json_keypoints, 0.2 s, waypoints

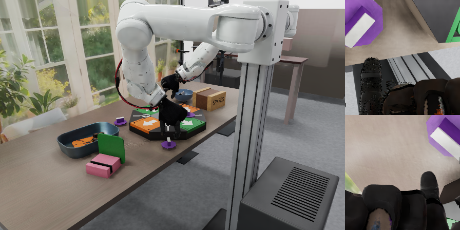R 587 -206 66, 1 0 -100, -78 -63 -1, 34, tips -13 -133 195, 1 -163 191, 0 -131 118, 8 -123 102, 20 -127 101. L 275 178 67, 19 15 -97, -75 -62 -24, 33, tips -34 139 191, -17 172 186, -19 132 96, -3 134 89, 8 132 78. Camera -325 938 550, 56 -73 -38, -79 -61 0
{"right": {"points": [586.3, -205.9, 186.0, 608.2, -188.7, 66.1, 565.9, -222.8, 65.8], "thumb": [-12.6, -132.7, 195.4], "index": [0.7, -162.8, 191.1], "middle": [0.3, -131.3, 118.4], "ring": [8.3, -123.1, 102.3], "little": [20.1, -126.9, 100.8]}, "left": {"points": [252.7, 159.7, 183.2, 255.3, 161.5, 60.3, 295.3, 194.5, 73.2], "thumb": [-33.7, 138.8, 190.7], "index": [-16.8, 172.2, 186.0], "middle": [-18.5, 132.3, 96.2], "ring": [-3.4, 133.8, 88.8], "little": [8.5, 131.9, 77.6]}}

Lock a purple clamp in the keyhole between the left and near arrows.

{"right": {"points": [587.7, -206.9, 186.5, 609.2, -188.4, 66.4, 564.6, -223.8, 66.5], "thumb": [-12.2, -133.1, 195.2], "index": [1.0, -162.3, 190.8], "ring": [8.4, -123.1, 102.4], "little": [20.2, -126.9, 100.9]}, "left": {"points": [257.2, 153.7, 161.1, 258.7, 155.7, 37.9, 296.7, 194.0, 51.6], "thumb": [-33.1, 139.4, 190.5], "index": [-16.3, 171.5, 185.7], "middle": [-18.6, 132.3, 96.1]}}
